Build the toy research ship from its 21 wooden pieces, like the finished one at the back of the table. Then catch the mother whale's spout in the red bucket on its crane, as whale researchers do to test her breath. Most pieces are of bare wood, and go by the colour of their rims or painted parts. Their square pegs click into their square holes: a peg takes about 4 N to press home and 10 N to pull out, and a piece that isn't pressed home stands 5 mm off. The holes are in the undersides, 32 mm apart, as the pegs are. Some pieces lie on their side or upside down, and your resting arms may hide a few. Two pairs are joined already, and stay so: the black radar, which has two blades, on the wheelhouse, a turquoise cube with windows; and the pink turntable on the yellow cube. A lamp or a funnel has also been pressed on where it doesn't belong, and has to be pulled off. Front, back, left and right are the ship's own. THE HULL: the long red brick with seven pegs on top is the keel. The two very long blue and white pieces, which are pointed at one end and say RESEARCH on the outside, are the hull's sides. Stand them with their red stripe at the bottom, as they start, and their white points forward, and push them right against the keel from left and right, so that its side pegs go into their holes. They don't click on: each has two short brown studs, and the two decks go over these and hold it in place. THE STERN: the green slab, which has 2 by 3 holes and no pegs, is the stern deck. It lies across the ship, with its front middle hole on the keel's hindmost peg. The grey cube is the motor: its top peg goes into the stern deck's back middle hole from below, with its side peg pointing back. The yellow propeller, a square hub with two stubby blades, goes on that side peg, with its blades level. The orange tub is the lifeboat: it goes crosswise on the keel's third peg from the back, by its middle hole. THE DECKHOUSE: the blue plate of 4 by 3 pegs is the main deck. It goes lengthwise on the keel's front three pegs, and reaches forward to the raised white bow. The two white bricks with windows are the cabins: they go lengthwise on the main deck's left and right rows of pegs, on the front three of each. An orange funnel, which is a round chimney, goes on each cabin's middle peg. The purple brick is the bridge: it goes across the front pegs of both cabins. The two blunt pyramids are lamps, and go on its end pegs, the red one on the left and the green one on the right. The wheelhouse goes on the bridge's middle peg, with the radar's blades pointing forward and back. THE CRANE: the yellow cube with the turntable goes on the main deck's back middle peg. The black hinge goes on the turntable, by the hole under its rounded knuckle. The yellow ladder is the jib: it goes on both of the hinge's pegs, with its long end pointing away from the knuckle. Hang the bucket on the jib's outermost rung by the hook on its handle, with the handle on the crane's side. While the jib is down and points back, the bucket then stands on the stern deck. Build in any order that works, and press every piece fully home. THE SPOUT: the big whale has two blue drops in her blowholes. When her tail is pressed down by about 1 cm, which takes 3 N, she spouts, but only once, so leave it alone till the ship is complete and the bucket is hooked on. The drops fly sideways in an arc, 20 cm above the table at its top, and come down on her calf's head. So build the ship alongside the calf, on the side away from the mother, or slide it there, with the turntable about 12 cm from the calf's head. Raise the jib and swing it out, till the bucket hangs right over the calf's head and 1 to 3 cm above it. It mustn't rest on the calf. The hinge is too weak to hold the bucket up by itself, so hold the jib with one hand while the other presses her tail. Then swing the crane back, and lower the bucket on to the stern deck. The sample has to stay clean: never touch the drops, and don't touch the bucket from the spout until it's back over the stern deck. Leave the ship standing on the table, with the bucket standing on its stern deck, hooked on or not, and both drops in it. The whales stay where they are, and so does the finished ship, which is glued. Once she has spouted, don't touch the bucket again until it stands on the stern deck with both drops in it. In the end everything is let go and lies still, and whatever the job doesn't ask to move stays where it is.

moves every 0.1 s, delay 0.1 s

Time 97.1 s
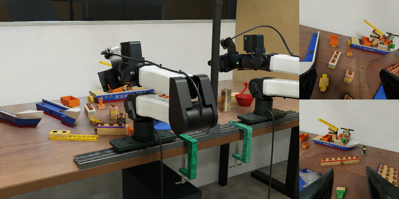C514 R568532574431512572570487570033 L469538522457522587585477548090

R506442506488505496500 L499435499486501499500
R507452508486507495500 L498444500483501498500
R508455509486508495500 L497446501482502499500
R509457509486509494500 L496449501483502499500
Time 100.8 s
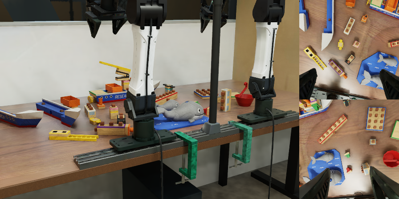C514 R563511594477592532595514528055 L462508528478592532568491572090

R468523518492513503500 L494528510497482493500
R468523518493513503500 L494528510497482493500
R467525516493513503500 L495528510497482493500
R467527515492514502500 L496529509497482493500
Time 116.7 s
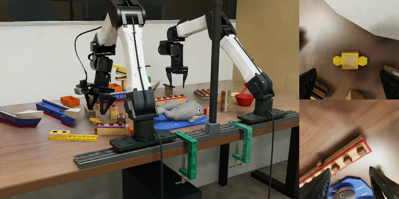C514 R537572609503600496600497491054 L452578533482597483436501577090

R524485506503470502500
R523486505503469502500
R523486505503469502500
R524486505503469502500
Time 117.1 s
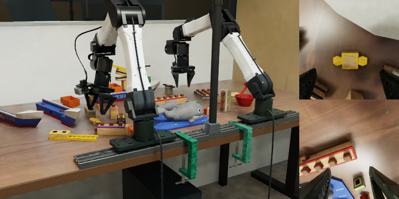C514 R544572611502600496598499519054 L452578533482597483436501577090

R524486505503470502500
R524487504503470502500
R524487503503469502500
R525488502503469502500
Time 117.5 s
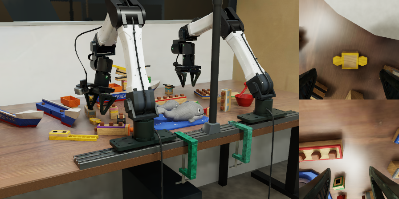C514 R551572613501600496589501545054 L452578533482597483436501577090

R524488502503469502500
R524488501503469502500
R524488501503469502500
R524489500503469502500
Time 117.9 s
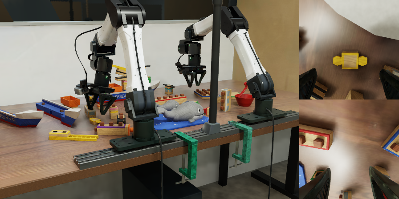C514 R558572614500600495573503568054 L452578533482597483436501577090

R524489499504470502500
R524489498503470501500
R524489497503469501500
R524490498503469501500
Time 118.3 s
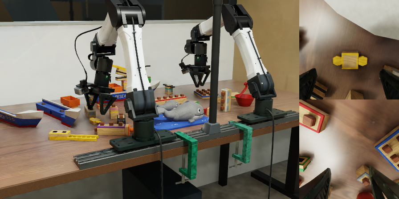C514 R565572614500600496551504586054 L452578533482597483436501577090

R524491497503469501500
R524491496503469501500
R523492495503469501500
R523492495503470501500
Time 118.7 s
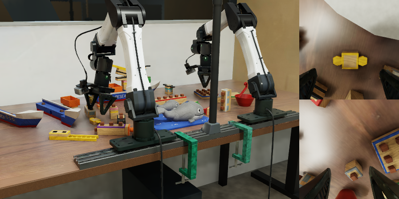C514 R572572614499600495521505598054 L452578533482597483436501577090

R523492494503470501500
R523493494503470501500
R523494493503470501500
R521496493503471501500
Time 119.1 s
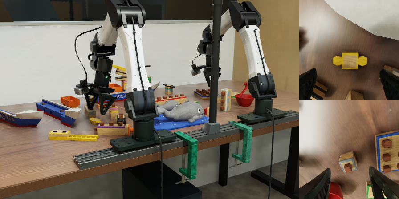C514 R578573613500600496497504600054 L452578533482597483436501577090

R516496493503478500500
R510498494502484500500
R507500495502490500500
R506502496502493501500
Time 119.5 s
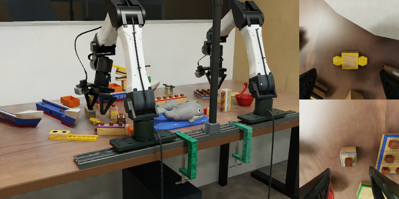C514 R582574613500600496477504597054 L452578533482597483436501577090

R507503496502495501500
R506503495502496500500
R506503494501497500500
R505503495
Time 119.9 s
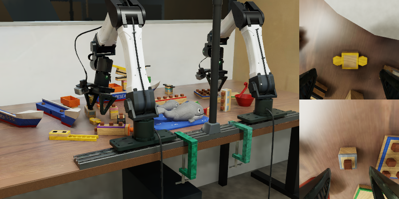C514 R583577613500600497472503596054 L452578533482597483436501577090

R505500496
R505499495
R505499495
R505498495
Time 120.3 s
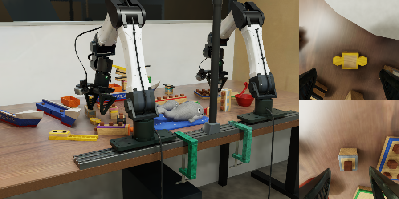C514 R583578612500600497471503596054 L452578533482597483436501577090

R505498496
R505498496
R503496497
R501495499
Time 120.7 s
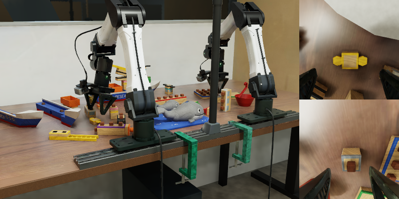C514 R584579611500600496471504596054 L452578533482597483436501577090

R500495500
R500498500
hold
hold
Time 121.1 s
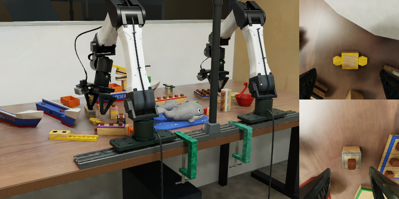C514 R584577611499600498471502596054 L452578533482597483436501577090

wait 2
R501507502501499500500 L499507500
R501513503 L498513501
R502514502 L498517499
R501515500 L500518493
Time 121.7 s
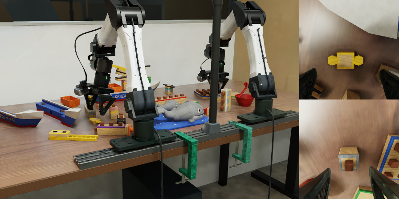C514 R584579612499600500470499595054 L451580535481597486436499577090

R501516499 L500516491
R501518497 L499513491
R501519496497500499500 L499513492
R502520496496500499500 L499513492
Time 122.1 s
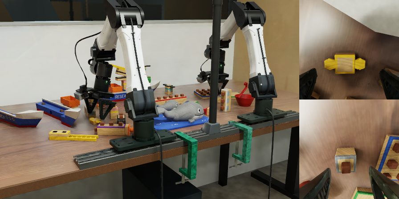C514 R584580614498600503470497595054 L451583535481597485436499577090

R502521495496500499500 L499513491
R501520495496500499500 L499511491
R502518494495500499500 L498508491
R501515495495500499500 L498506491
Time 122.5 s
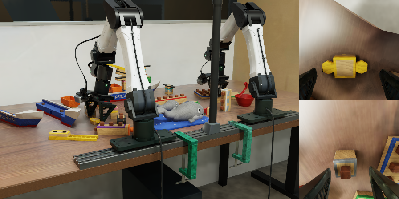C514 R584583613498600503470496595054 L451586535481597485437499577090

R501514496495500499500 L498505491
R501513496496500499500 L498505491
R501513496496500499500 L498505492
R501510497497500499500 L498505492
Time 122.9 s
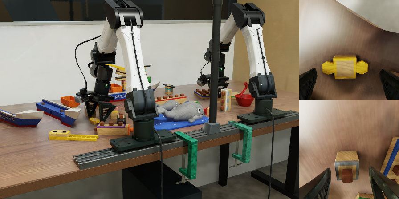C514 R584584613499600502470498595054 L451586535481597485437499577090

R500505498 L499504493
R500502500 L499502496
hold
hold
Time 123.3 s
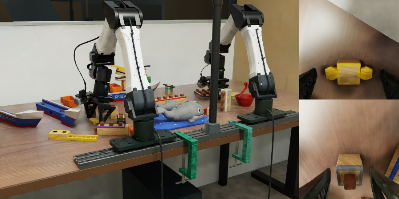C514 R584586612499600500470500595054 L451587533482597484436501577090

hold
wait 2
R500499501500500500467 L500500500500499501462
R500499500500500500467 L500500500500499501462
R500499501500500500484 L500500500500499501482
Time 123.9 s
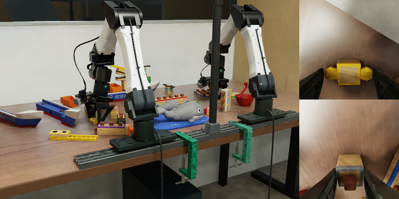C514 R584586612499600499470500595034 L451587533482597483436501577066

R500499501500500500490 L500500500500499500490
R500499501500500500490 L500500500500499500490
R500499501500500500490 L500500500500500500490
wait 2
R500492501 L500492500
R499485501 L500484500
R496474502500502502490 L499470503
R492463505502504503490 L497457507503500502490
